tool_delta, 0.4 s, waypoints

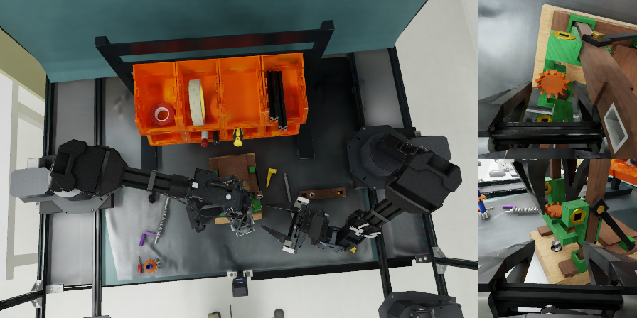R 81 923 44, -94 12 32, 32 2 95, 54. L -9 908 66, 0 100 -4, -31 4 95, 47. Camera 1043, 0 98 22, 100 0 0

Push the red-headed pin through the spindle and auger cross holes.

R478470503475502504502 L493453395538473499508
